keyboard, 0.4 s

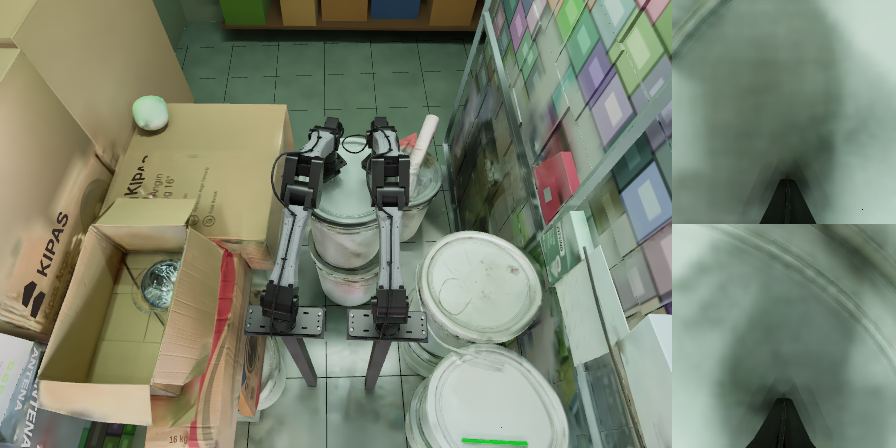R 114 1157 837, 1 100 10, 73 6 -68, 0. L -46 1156 842, 3 99 11, 79 -9 60, 0. Camera 2060, -2 87 50, 100 2 0

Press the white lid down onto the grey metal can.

R> r2 w3 i1 L> d1 r5 w3 i1
